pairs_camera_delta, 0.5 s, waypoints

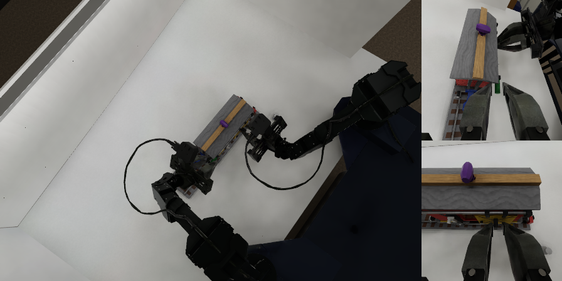R 115 -30 1211, -58 -31 76, 62 -76 16, 15. L 1 64 1156, 66 -33 68, 73 51 -46, 18. Camera 1280, 0 -21 -98

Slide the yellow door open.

R: position x=+9 y=-11 z=+3 rotation rx=-0.2 ry=+0.0 rz=+0.2 grip=-1 | L: position x=+0 y=+0 z=+0 grip=-1
